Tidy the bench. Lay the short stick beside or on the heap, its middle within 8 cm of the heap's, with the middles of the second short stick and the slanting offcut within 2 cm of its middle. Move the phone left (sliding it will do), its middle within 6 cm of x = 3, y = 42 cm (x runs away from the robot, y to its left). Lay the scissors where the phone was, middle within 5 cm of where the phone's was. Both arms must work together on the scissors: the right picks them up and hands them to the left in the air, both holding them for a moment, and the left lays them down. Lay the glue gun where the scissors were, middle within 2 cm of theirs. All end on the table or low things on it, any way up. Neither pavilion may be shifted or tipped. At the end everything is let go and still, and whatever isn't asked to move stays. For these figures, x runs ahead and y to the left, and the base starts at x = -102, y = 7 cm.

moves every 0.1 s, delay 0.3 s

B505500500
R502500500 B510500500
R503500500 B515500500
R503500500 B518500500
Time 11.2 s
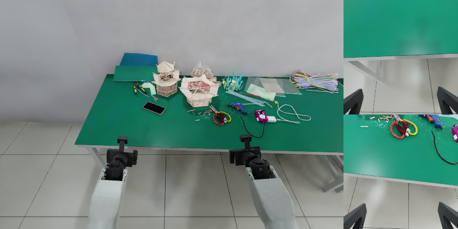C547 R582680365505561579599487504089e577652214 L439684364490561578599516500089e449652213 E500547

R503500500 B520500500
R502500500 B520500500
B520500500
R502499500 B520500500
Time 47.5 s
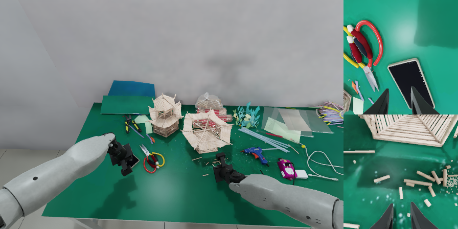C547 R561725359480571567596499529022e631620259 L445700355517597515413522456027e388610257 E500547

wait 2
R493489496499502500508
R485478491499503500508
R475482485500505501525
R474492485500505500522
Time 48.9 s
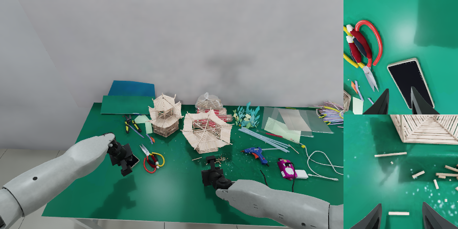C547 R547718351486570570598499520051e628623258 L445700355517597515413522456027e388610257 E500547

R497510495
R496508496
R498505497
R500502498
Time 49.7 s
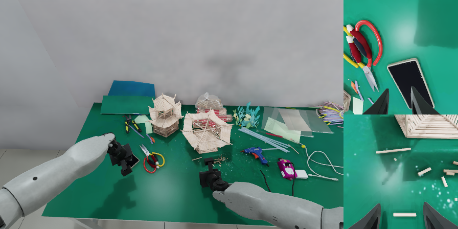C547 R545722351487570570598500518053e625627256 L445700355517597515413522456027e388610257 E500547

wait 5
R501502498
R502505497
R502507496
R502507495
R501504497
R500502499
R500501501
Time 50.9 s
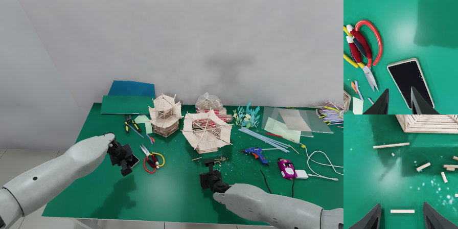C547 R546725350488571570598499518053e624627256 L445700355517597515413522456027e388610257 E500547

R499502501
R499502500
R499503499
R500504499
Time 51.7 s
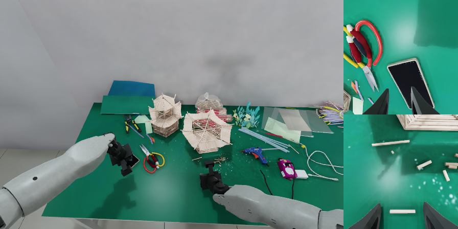C547 R546726350487570571598500518053e624628255 L445700355517597515413522456027e388610257 E500547

R500503498
R501503498
R500503498
R501503498
R501503498
R501503498
R500503498
R500503498
R501503498
R501503498498500500469
R501503498498500500469
R504503498499501499481
R505502499499501499493
R505502499499501499493
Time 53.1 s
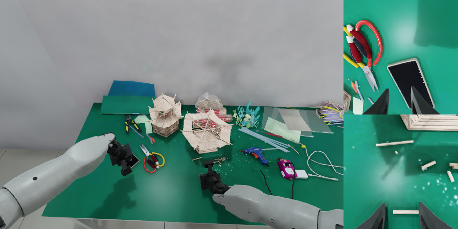C547 R544726350486570570598501519036e623628256 L445700355517597515413522456027e388610257 E500547

R505502499499501499493
R509488502499500499490
R513475505499499499490
R522476515501496500490
R523484520502495501490
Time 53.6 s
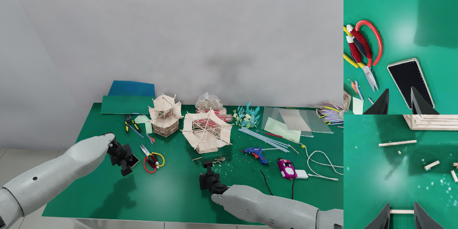C547 R544726349486570570598501519030e623628256 L445700355517597515413522456027e388610257 E500547

R521488524502496500490
R516491518501496500490
R510492514501496501490
R505492510e502498499
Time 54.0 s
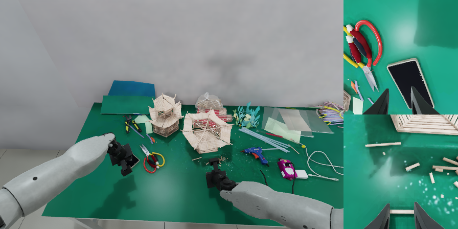C547 R552723351484572567597500523030e629624256 L445700355517597515413522456027e388610257 E500547

R502496508e500501498
R500498507501498501490
R500502504
R499501504
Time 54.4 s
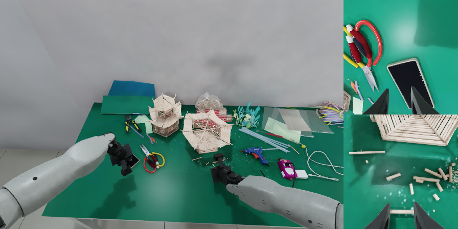C547 R558721357482572567596499527030e631621257 L445700355517597515413522456027e388610257 E500547

R498500506501498501490
R498499506502498501490
R498499505
R495497504
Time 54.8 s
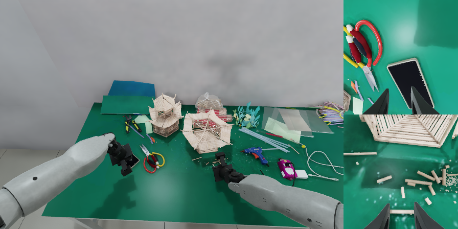C547 R561723358481572567596499528030e631621257 L445700355517597515413522456027e388610257 E500547

R493495502
R492494502
R493494502
R494494502
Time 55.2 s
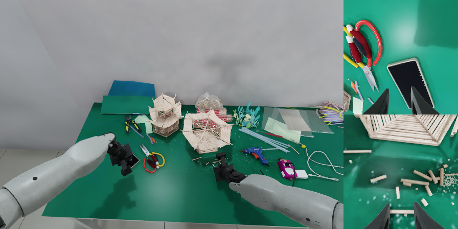C547 R562725359481572567596499528030e631622257 L445700355517597515413522456027e388610257 E500547

R495495502
R496497501
R498498501
R499498500
hold
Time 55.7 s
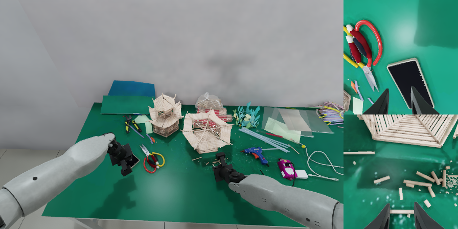C547 R561724359480571567596499529030e631622257 L445700355517597515413522456027e388610257 E500547

hold
hold
hold
R500502504
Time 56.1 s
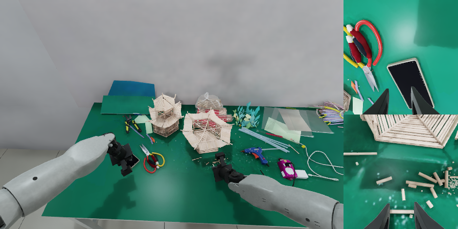C547 R560724359480571567596500529030e630622257 L445700355517597515413522456027e388610257 E500547

R499504509
R499505507
R497504504
R499502501500499500514
R500500501500500500509
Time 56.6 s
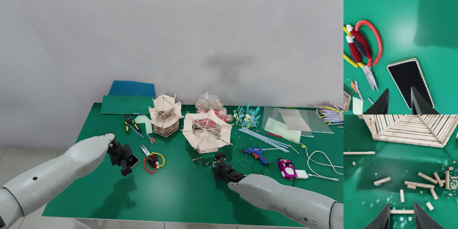C547 R561726360480571567596499529030e629622257 L445700355517597515413522456027e388610257 E500547

R501500500499500500506
hold
R499489501501498501500
R497478503502495502500
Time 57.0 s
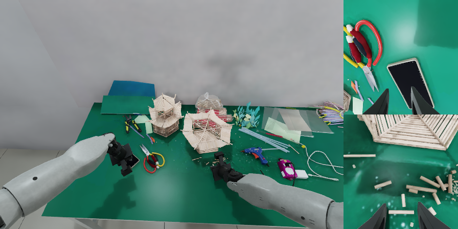C547 R560726361479571567596500529039e628623258 L445700355517597515413522456027e388610257 E500547

R492481507506489504500
R494490512509486505500
R494499510509486504500
R493501508508488503500
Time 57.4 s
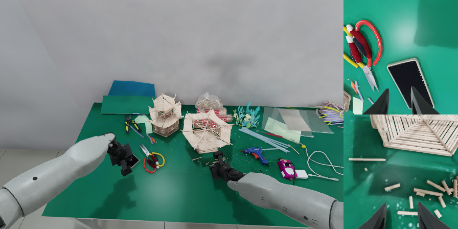C547 R556722361473569567593502535039e630622258 L445700355517597515413522456027e388610257 E500547

R491501506507491503500e492506500
R491503504505494503500e491507499
R494506501504496502500
R496507501503496501500
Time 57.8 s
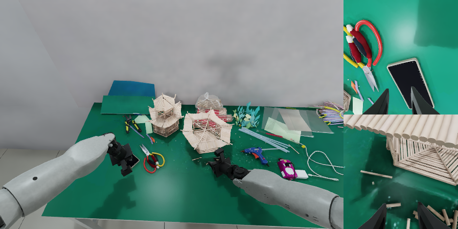C547 R555719366457558569585501552039e630620260 L445700355517597515413522456027e388610257 E500547

R497508501503496501500
R497507501503496502500
R498504500
R499502498
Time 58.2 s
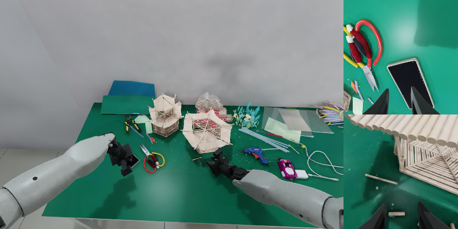C547 R553721368450552569581500558039e626623260 L445700355517597515413522456027e388610257 E500547

R499501498
hold
hold
hold
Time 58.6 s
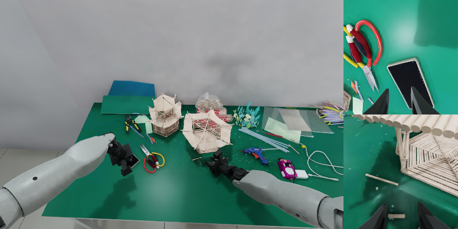C547 R552722368448550569580500560039e625624261 L445700355517597515413522456027e388610257 E500547

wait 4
R499502499
R498505498500501499500
R496506496
R496507495
R498504498
R501503500
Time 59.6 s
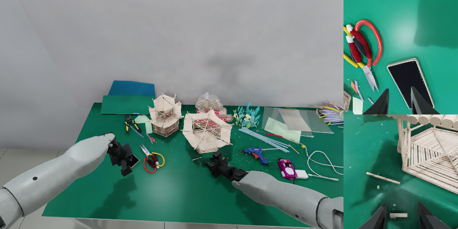C547 R551723367448550569580500560039e624624261 L445700355517597515413522456027e388610257 E500547

R501502501
R501502501
R500503500
R499503500
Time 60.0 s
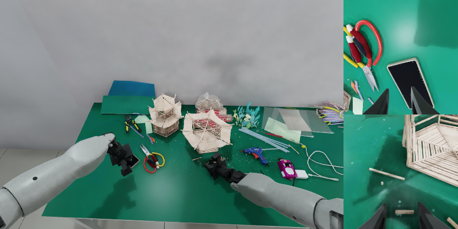C547 R550725366448550569580500560039e623625260 L445700355517597515413522456027e388610257 E500547

R500504500
R500503499
R500503498
R500503498
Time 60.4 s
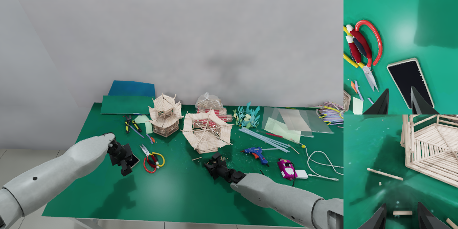C547 R550726367448549570580500560039e622626261 L445700355517597515413522456027e388610257 E500547

R500503498
R500503498
R500503498
R500503498
R500503498
R500503498
R500503498
R500502498
R500503498
R500503498
R500503498499500499475
R500503498499500499475
R503503499499501499486
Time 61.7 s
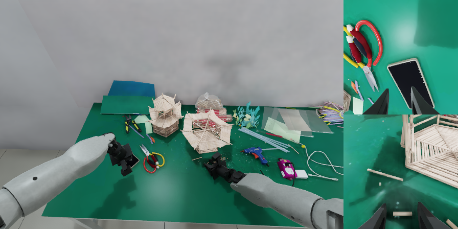C547 R550726367448549570580500560039e621626261 L445700355517597515413522456027e388610257 E500547

R505502499499501499493
R505502499499501499493
R505502499499501499493
R506491497497503498490
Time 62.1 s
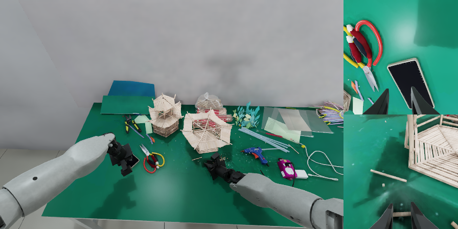C547 R549726367447549569580500561022e622626261 L445700355517597515413522456027e388610257 E500547

R508481495495505498490
R514481492492508497490
R521486493491513495490
R514490496494509497490
R507490496496507499490
R508493495495508498490
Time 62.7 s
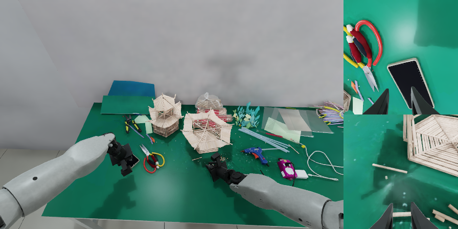C547 R552724363457559569585501552022e627623259 L445700355517597515413522456027e388610257 E500547

R506493494495508499490
R504494497497506500490e503501493
R506497499498505499490e501502494
R506501497498505499490
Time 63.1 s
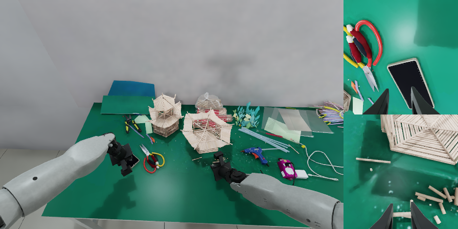C547 R557722360469566568591501541022e631622257 L445700355517597515413522456027e388610257 E500547

R505502496498505499490
R504502497498505499490
R503500500499504500490
R501497502
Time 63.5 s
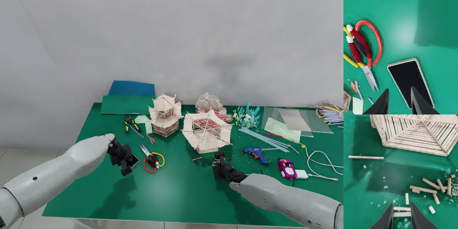C547 R559723359476570568594500534022e631622255 L445700355517597515413522456027e388610257 E500547

R499495503
R499495503
R499495504
R499495504
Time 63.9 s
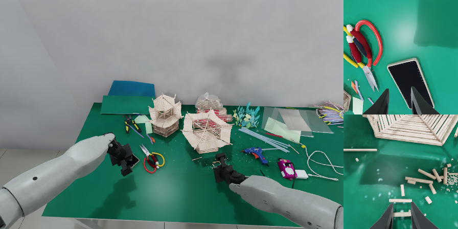C547 R561724358480572567595499530022e631623254 L445700355517597515413522456027e388610257 E500547

R499496503
R499497501
R500497501
R500498501
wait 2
R500503502
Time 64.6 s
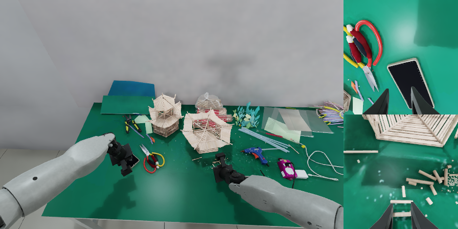C547 R561724358479571567595500530022e631623254 L445700355517597515413522456027e388610257 E500547

R498506503
R498507503
R497505501
R498503500500499500514
R499501499500499500509
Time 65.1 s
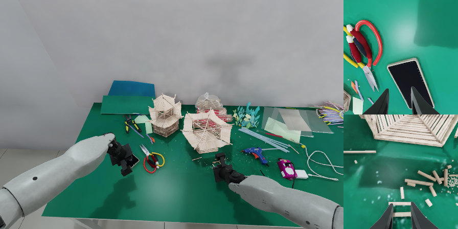C547 R561725359480571567596500529022e630624255 L445700355517597515413522456027e388610257 E500547

R500499499500500500506
hold
R500486499
R500471500
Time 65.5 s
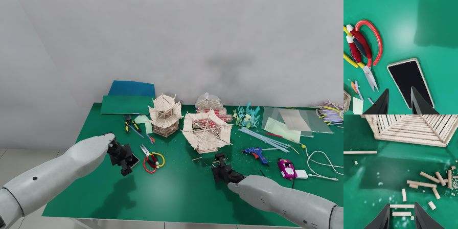C547 R560726359479571567596500529031e629624255 L445700355517597515413522456027e388610257 E500547

R516465502496499498500
R538467507493499497500
R549476513493500496507
R549486513494501496507e517484497
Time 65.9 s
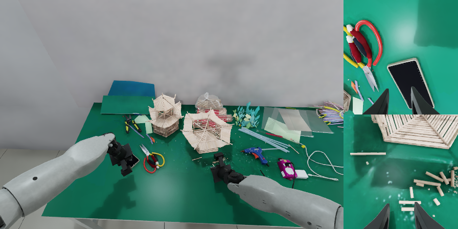C547 R558721357478572565595501531031e632622255 L445700355517597515413522456027e388610257 E500547

R541495508493500496505e510490497
R536500503492499497506
R537502500491499497506
R541498505491499496500
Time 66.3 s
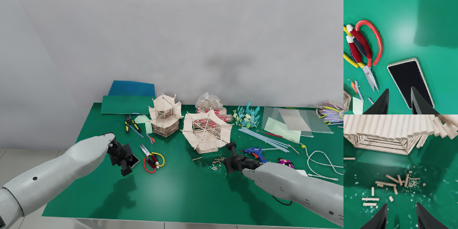C547 R576711363482579559595499530036e640614255 L445700355517597515413522456027e388610257 E500547

R544495508492500496506
R543491512493500496505
R540493510493500496500
R540495508493499496506e502493504
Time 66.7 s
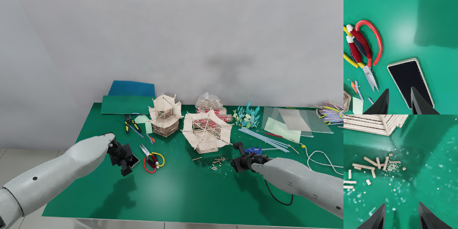C547 R588714361483587547594500533042e643611255 L445700355517597515413522456027e388610257 E500547

R539496507493499497506e501493505
R540496507492500497500
R541499504491500496506
R541496507492499496505
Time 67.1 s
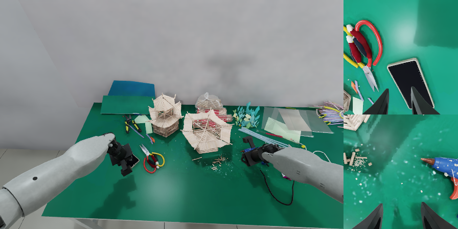C547 R603711366486591538594499535048e644606258 L445700355517597515413522456027e388610257 E500547

R539492511493499497500
R537493511494500497505
R530497509495500498505
R523499506495499498500
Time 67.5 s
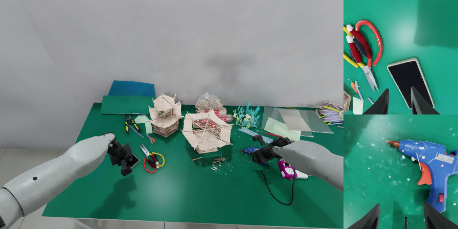C547 R619712366490596526593500536054e644603262 L445700355517597515413522456027e388610257 E500547

R519499505495499498500
R512499504497500499500
R506504503
R503507501
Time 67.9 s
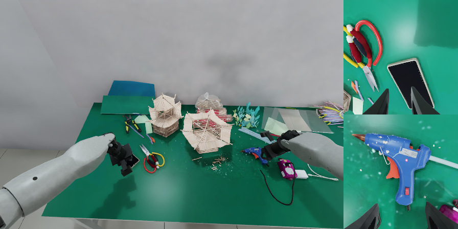C547 R631711369492598519593500537058e642601267 L445700355517597515413522456027e388610257 E500547

R500509500e494499508
R500508500e494498508
R501506502499500499500
R501503505
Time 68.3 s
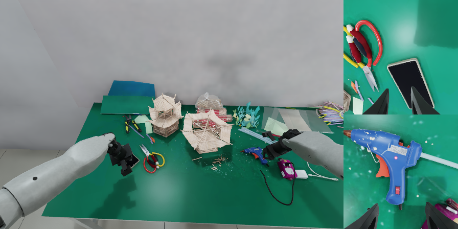C547 R634713370493598517593500536058e640601269 L445700355517597515413522456027e388610257 E500547

R499504503
R498504500
hold
hold
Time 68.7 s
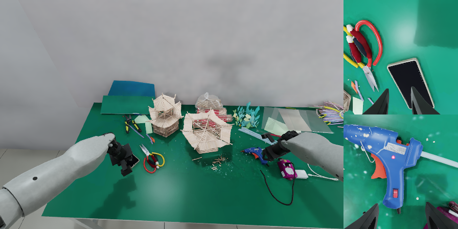C547 R635716370494599516593500536058e638602271 L445700355517597515413522456027e388610257 E500547

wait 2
R496506500500502500500
R491512500500504500500
R490516500499503501500
R492519497
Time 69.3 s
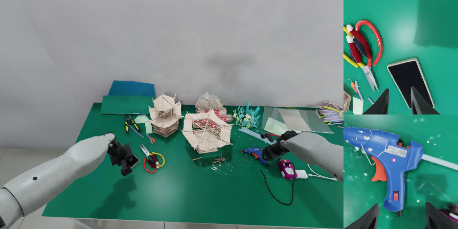C547 R634716371494599516593500536058e637602272 L445700355517597515413522456027e388610257 E500547

R496515500
R499513500
R499509499
R500506499
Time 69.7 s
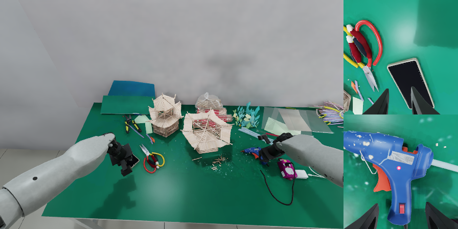C547 R632722371494599516594501533058e632606274 L445700355517597515413522456027e388610257 E500547

R499503499500500500460
R501502499500501499460
R500502499500500500460
R500501499500500499465
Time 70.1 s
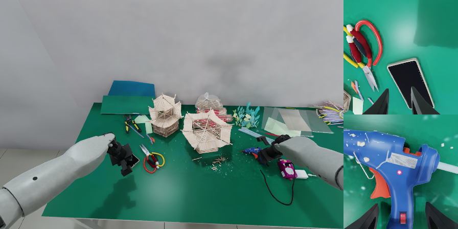C547 R632725371494599516594501533052e629608275 L445700355517597515413522456027e388610257 E500547

R500501500500500499465
R501501499500500499465
R499492499
R499483499
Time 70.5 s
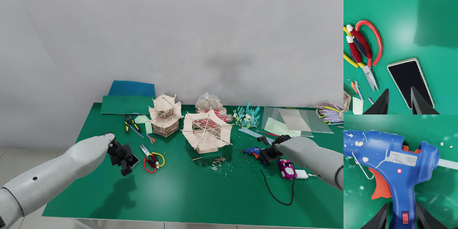C547 R632725371493599516594501533035e629608275 L445700355517597515413522456027e388610257 E500547

R498476500
R504472502
R506479505
R505486506
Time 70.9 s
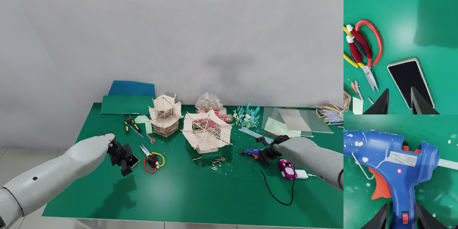C547 R630724369494599514594500534035e632607273 L445700355517597515413522456027e388610257 E500547

R502494503
R498496502
R498497502
R499496502
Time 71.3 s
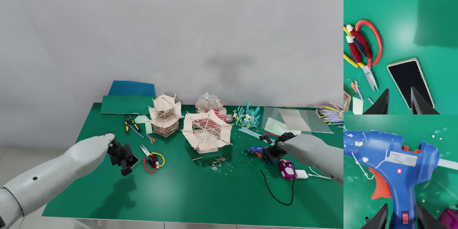C547 R633719369496599515594499533035e636604271 L445700355517597515413522456027e388610257 E500547

R499497502
R499497502
R499497502
R500498502
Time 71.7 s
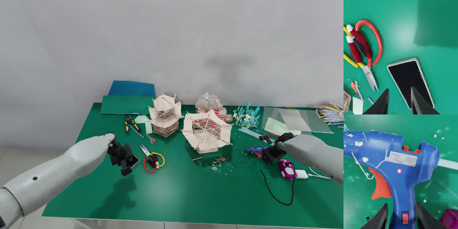C547 R633719369495599514594500533035e636604271 L445700355517597515413522456027e388610257 E500547

R500498501
hold
hold
hold
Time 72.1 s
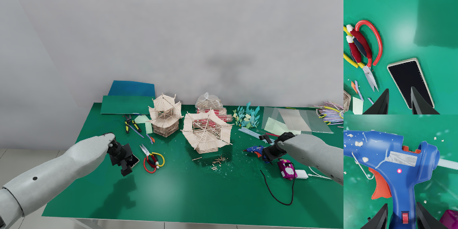C547 R632719369495599515594500533035e637603271 L445700355517597515413522456027e388610257 E500547

R491500494500493500490
R482500488500485500490
R475499484499480500490
R478499484499480499490
R480497487500481500490
R478497489501481500490
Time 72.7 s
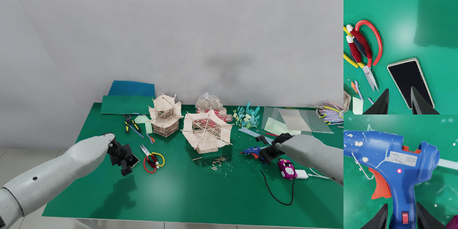C547 R626719367492599514589501545035e638602271 L445700355517597515413522456027e388610257 E500547

R477497490501481500490e504501494
R476497490500480500490e502504494
R474500490500481501490
R474505484498480500490
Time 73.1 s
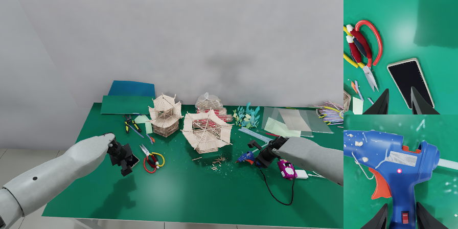C547 R618718361489599511573500568035e641599270 L445700355517597515413522456027e388610257 E500547

R473502491499480500490
R472497499501481500490e494506502
R467495505502480501490e491509503
R466500498500480501490
